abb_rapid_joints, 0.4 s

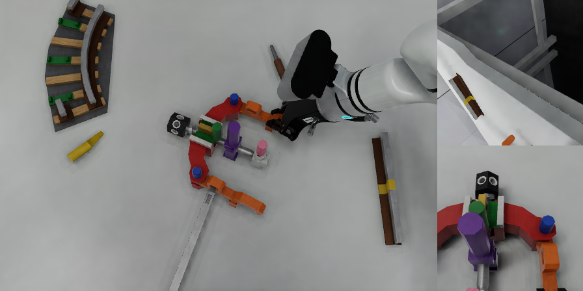R joints 78 101 -44 35 -134 -36 75, 442 -83 37, 20 45 -87, 92 -40 0, 14. L joints 3 -102 19 -56 112 70 159, 139 89 42, 68 -64 -36, 24 66 -71, 16. Camera 110 14 790, 35 0 -93, 0 -100 0
T_ROB_R: MoveAbsJ [77.8,101.0,-44.2,34.7,-133.6,-35.8,75.0], vmax, fine, tool0;
T_ROB_R: g_MoveTo 13.8;
T_ROB_L: MoveAbsJ [2.7,-102.0,19.2,-55.6,111.8,69.8,159.3], vmax, fine, tool0;
T_ROB_L: g_MoveTo 15.9;

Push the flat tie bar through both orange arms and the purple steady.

T_ROB_R: g_MoveTo 0.0;
T_ROB_L: MoveAbsJ [1.3,-102.2,18.3,-56.5,111.1,68.5,159.6], vmax, fine, tool0;
T_ROB_L: g_MoveTo 0.0;
